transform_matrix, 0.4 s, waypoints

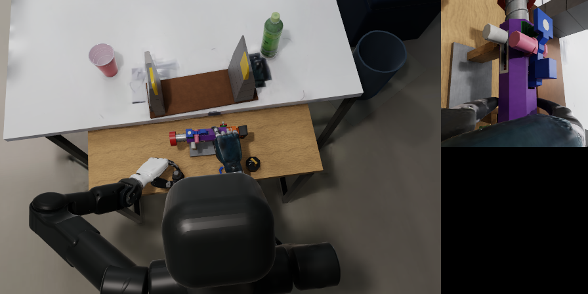R 448 -21 61, 64 49 -60, 68 -1 73, 41, tips -19 92 158, -25 153 172, -25 101 110, -42 106 103, -57 111 98. L 343 120 -23, -21 -67 -71, 95 -32 2, 31, tips 7 92 165, 4 136 180, 26 102 112, 42 102 104, 58 110 101. Camera 7 -12 1219, 32 -2 -95, -11 -99 -1
right matrix: -0.348 0.685 0.640 0.448 0.874 -0.010 0.486 -0.021 0.339 0.728 -0.595 0.061; gripper: 0.041; thumb: -0.019 0.092 0.158; index: -0.025 0.153 0.172; middle: -0.025 0.101 0.110; ring: -0.042 0.106 0.103; little: -0.057 0.111 0.098
left matrix: 0.238 0.948 -0.212 0.343 0.667 -0.318 -0.674 0.120 -0.706 0.019 -0.708 -0.023; gripper: 0.031; thumb: 0.007 0.092 0.165; index: 0.004 0.136 0.180; middle: 0.026 0.102 0.112; ring: 0.042 0.102 0.104; little: 0.058 0.110 0.101

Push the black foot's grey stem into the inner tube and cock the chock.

right matrix: -0.347 0.685 0.641 0.448 0.874 -0.011 0.485 -0.021 0.339 0.729 -0.595 0.061; gripper: 0.000; thumb: -0.019 0.091 0.158; index: -0.025 0.154 0.172
left matrix: 0.428 0.867 -0.257 0.382 0.829 -0.489 -0.270 0.195 -0.360 -0.097 -0.928 0.060; gripper: 0.000; thumb: 0.007 0.091 0.165
